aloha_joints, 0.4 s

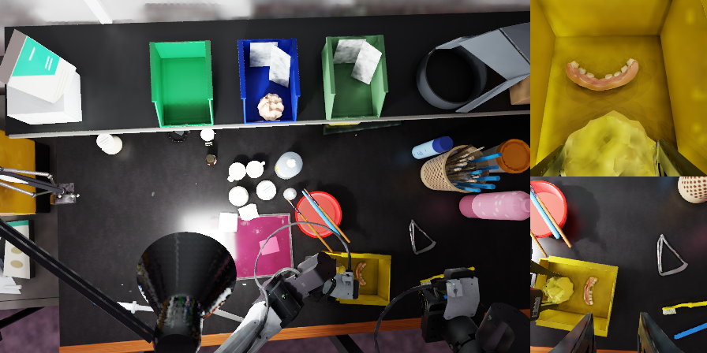R joints -15 71 82 -73 -9 -16, 272 -356 262, 49 3 -87, 6 -100 -1, 29. L joints -55 139 107 -19 29 29, 272 -229 36, -8 -73 -68, -100 10 2, 54. Camera 450 -3 1018, 8 -6 -99, -6 -100 6
[-0.966, 2.431, 1.866, -0.324, 0.498, 0.513, 0.55, -0.259, 1.235, 1.435, -1.282, -0.156, -0.279, 0.30]

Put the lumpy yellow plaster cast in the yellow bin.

[-0.966, 2.431, 1.864, -0.324, 0.498, 0.513, 0.68, -0.259, 1.235, 1.435, -1.282, -0.156, -0.279, 0.31]
